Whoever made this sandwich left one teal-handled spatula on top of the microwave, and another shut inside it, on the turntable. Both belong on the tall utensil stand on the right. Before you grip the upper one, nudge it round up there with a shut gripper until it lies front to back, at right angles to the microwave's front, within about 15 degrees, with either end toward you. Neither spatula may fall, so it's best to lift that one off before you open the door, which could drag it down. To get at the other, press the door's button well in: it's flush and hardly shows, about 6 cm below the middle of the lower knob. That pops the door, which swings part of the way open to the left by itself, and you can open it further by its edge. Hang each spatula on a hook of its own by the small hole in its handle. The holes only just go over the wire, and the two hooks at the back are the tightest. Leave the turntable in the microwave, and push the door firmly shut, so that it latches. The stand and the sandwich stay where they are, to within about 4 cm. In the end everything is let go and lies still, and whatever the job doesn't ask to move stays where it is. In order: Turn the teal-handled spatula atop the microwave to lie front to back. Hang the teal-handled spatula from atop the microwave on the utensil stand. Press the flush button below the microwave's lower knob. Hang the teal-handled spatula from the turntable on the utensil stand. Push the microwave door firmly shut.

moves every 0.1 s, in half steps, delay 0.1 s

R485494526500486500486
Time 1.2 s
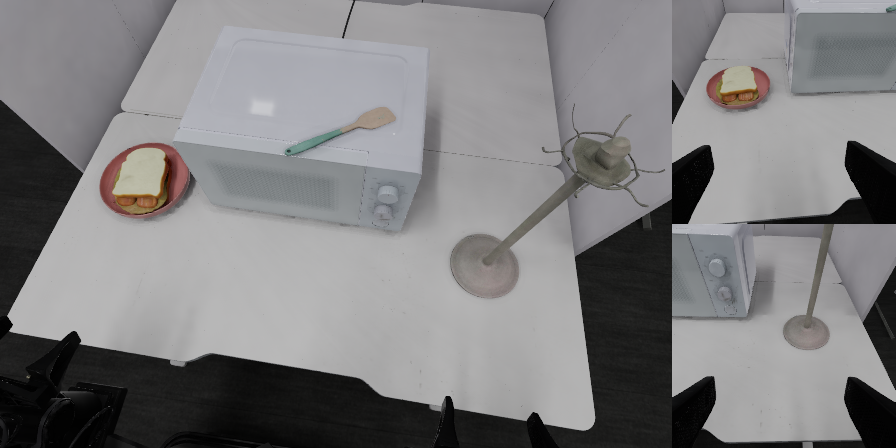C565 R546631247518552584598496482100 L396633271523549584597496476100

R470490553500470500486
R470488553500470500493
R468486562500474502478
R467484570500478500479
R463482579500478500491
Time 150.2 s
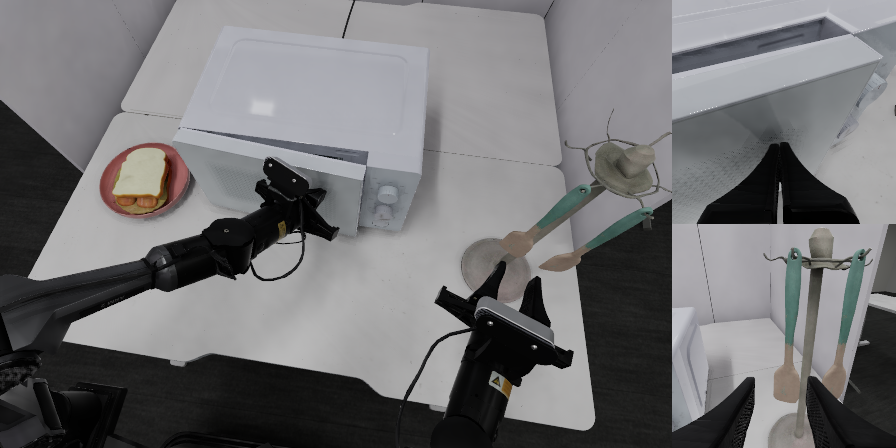C565 R558618287549514586587498451040 L492650333553555564579496438000

L490494522506490501500
L486492523506490501500
L484490522507492503500
L484490522507492503500
L484492522507492503500
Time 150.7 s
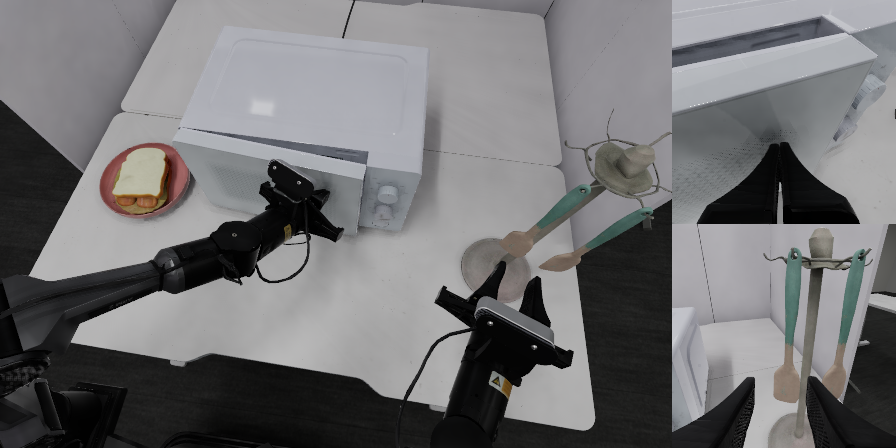C565 R558618287549514586587498451040 L493650333553554565580496440000

L484490522507492503500
L484492520505494503500
L484492520504494501500
L484492520504494501500
L487492527506488501500
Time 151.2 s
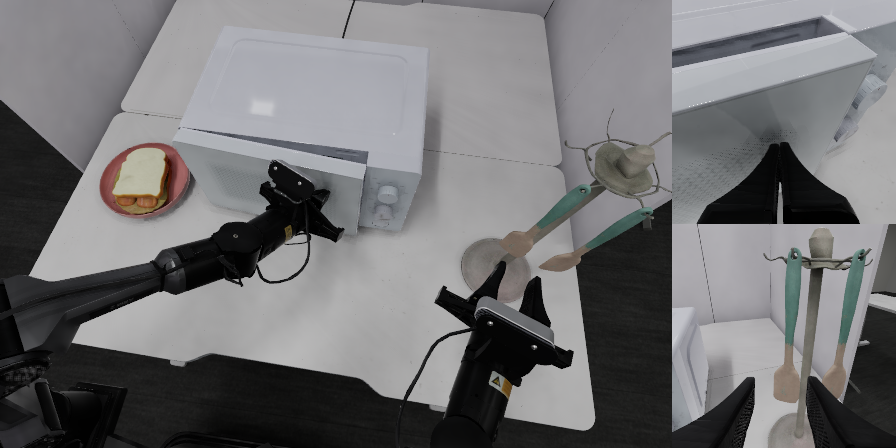C565 R558618287549514586587498451040 L493650333552554566580497440000

L488494533508484500500
L490494539508482498500
L488494543508482498500
L486492544508486500500
L486492542506488501500
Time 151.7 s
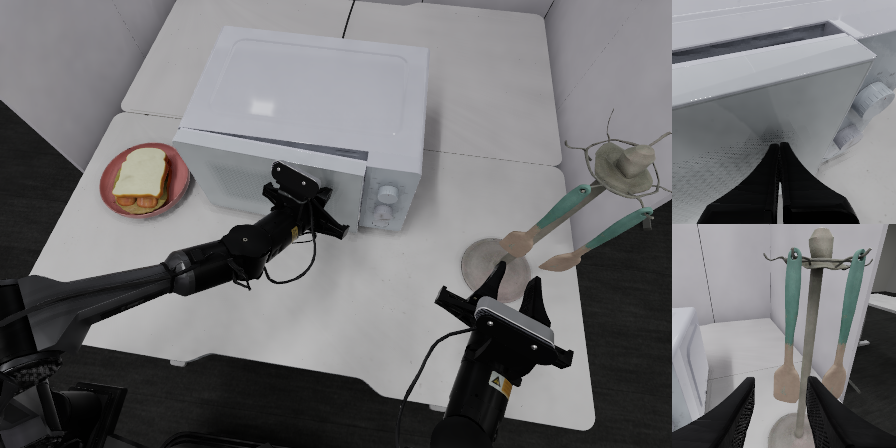C565 R558618287549514586587498451040 L494651335549552570583496444000

L484492542506492501500
L484492540506492501500
L484494540504494501500
L484494540504494501500
L484494540504494501500
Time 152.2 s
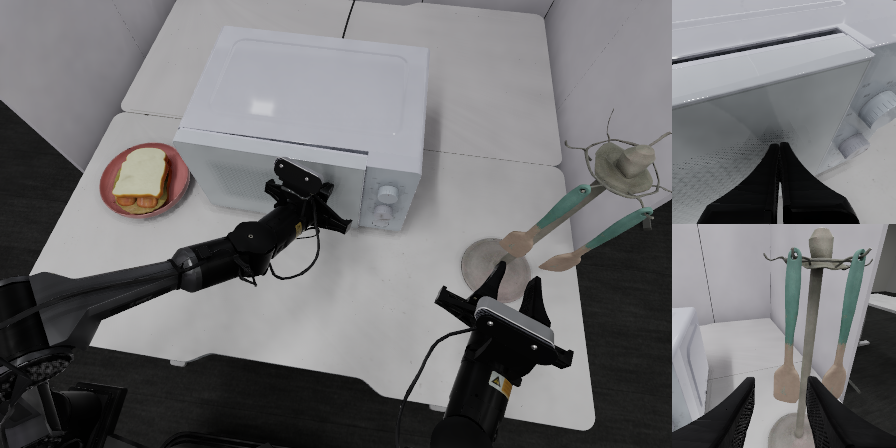C565 R558618287549514586587498451040 L495651338548551571584497446000

L483494538504494501500
L483494538502494502500
L483494538502494502500
L482492542502494502500
L482492544504494501500
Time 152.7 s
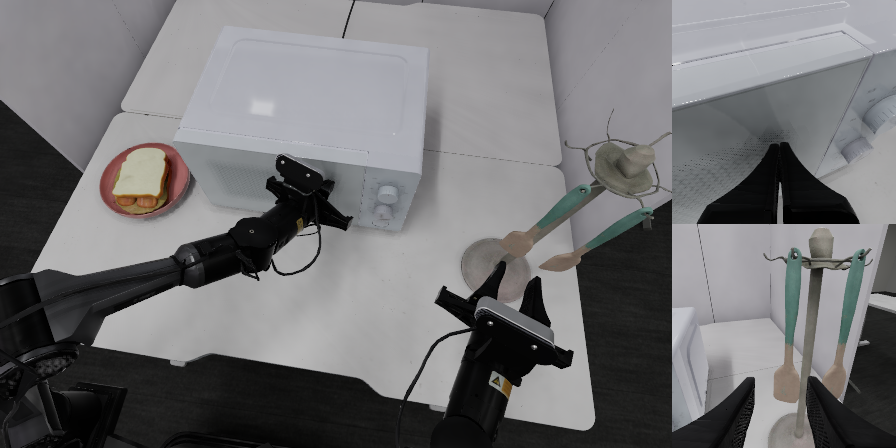C565 R558618287549514586587498451040 L495651339548552571584497446000

L483494548504494501500
L500500500500500500500
hold
L496500503
L496500501
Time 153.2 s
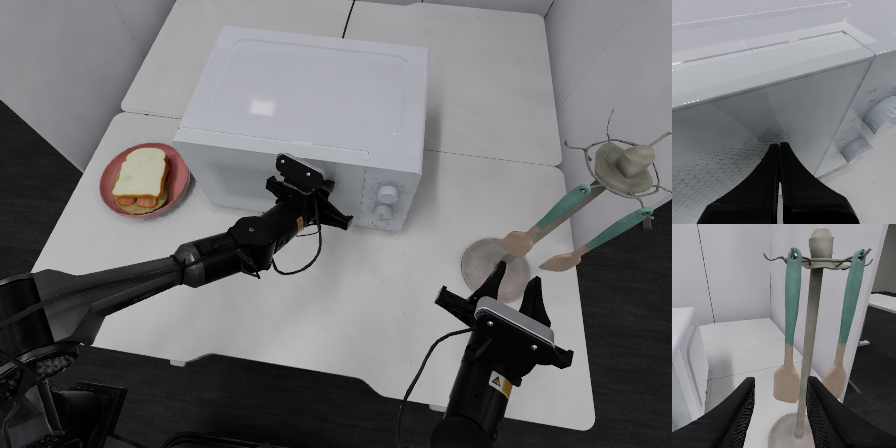C565 R558618287549514586587498451040 L495651339547552571584496446000

L496500503
L474492483
L454486462
L453484461
L448476457
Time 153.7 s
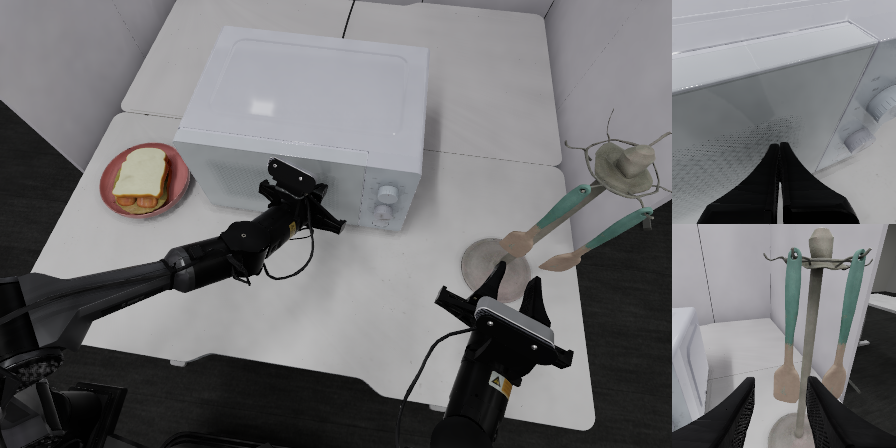C565 R558618287549514586587498451040 L491650336547553571584497446000

L452476455
L452478455
L465484470
L468486474
L469488476
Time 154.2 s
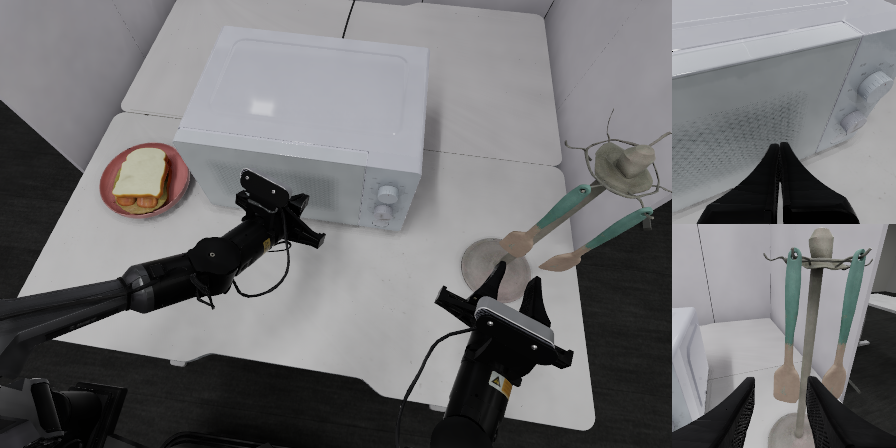C565 R558618287549514586587498451040 L484647329548552570584496446000

L469488476
L471488479
L476490482
L476492484
L478492484
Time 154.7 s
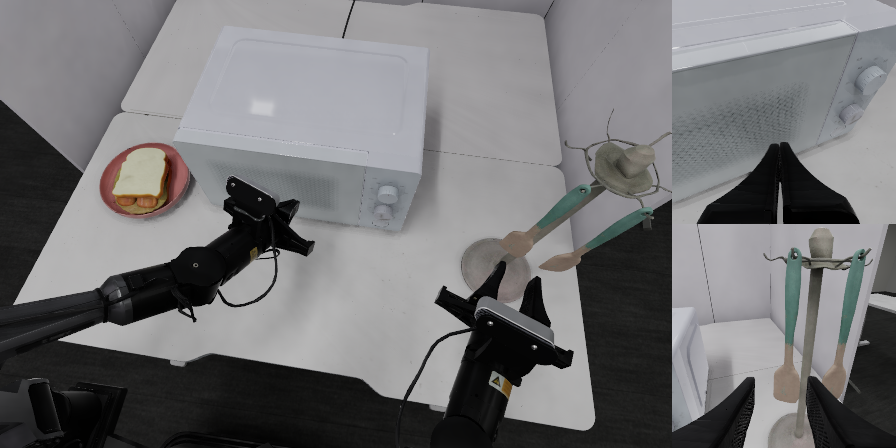C565 R558618287549514586587498451040 L480645325548552570584496446000

L477492486
L479492486
L482494491
L486496493
L489496496
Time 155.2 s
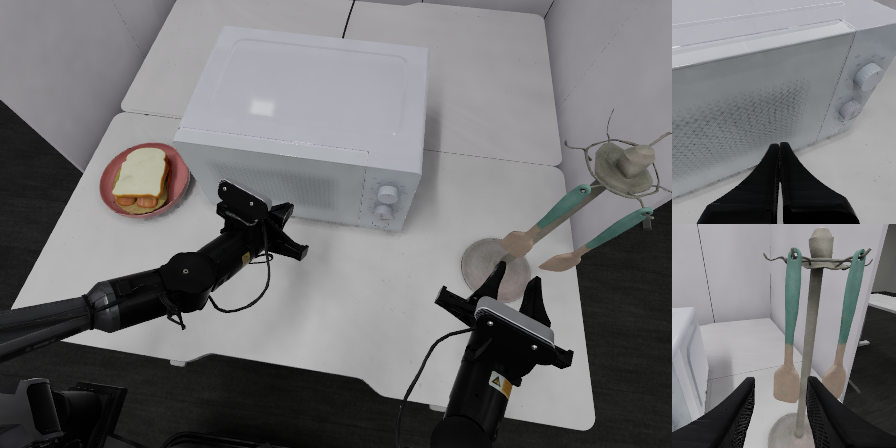C565 R558618287549514586587498451040 L478644323548552570584496446000

L489496496
L489496496
L489496496
L493498497
L496500499
hold
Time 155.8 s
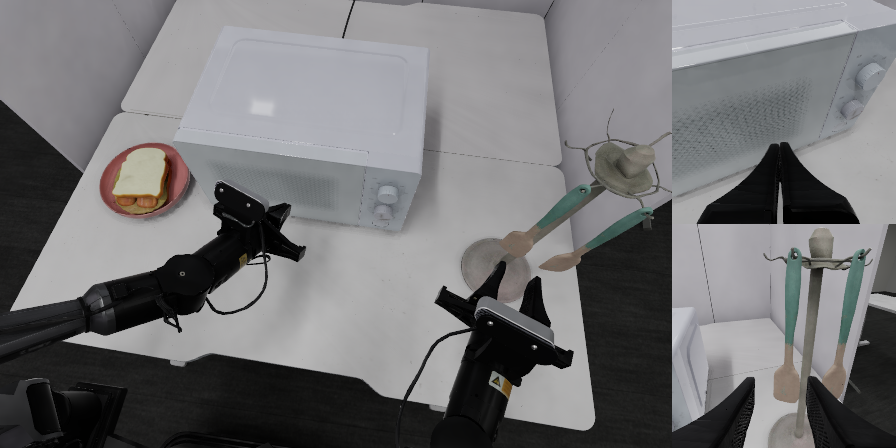C565 R558618287549514586587498451040 L477644323547552571584497446000

hold
hold
hold
hold
hold
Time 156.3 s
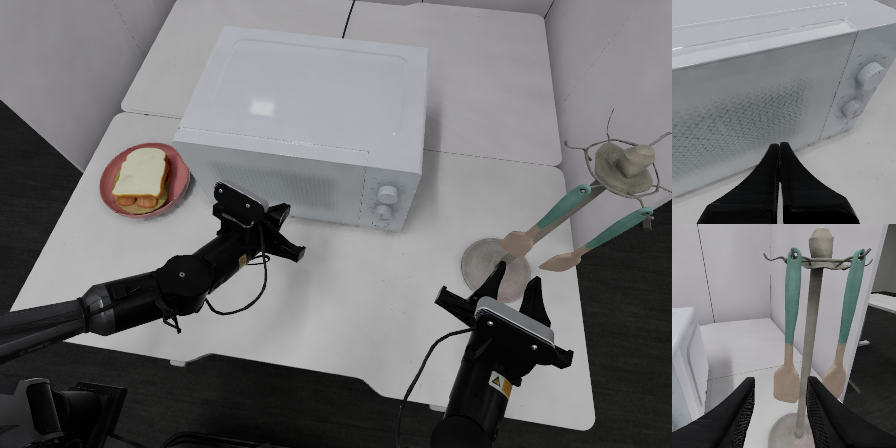C565 R558618287549514586587498451040 L476644323547552571584497446000

hold
hold
hold
hold
hold
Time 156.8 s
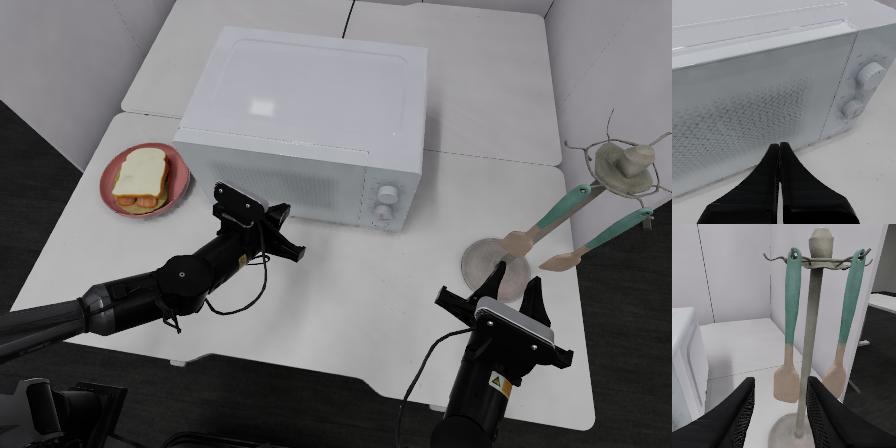C565 R558618287549514586587498451040 L476644323547552571584497446000

hold
hold
hold
hold
hold
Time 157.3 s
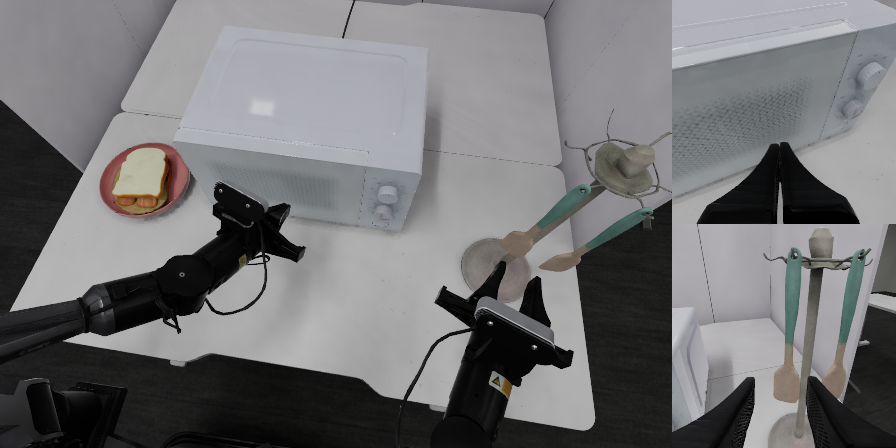C565 R558618287549514586587498451040 L476644323547552571584497446000

done
